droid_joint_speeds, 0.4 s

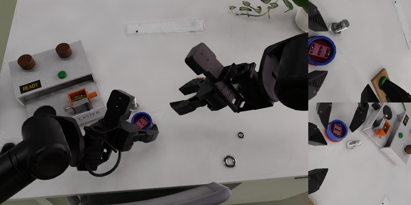R joints -66 -50 65 -111 -82 61 -6, 495 -63 122, 33 48 -81, 82 -58 0, 49. L joints -44 49 -58 -117 85 49 37, 466 49 49, 53 -37 -77, -57 -82 0, 80. Camera 147 37 767, 47 -4 -88, -8 -100 0

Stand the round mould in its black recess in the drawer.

[0.00, 0.00, 0.00, 0.00, 0.00, 0.00, 0.00, 0.54, -0.01, -0.05, -0.03, 0.08, -0.06, -0.01, -0.04, 0.26]
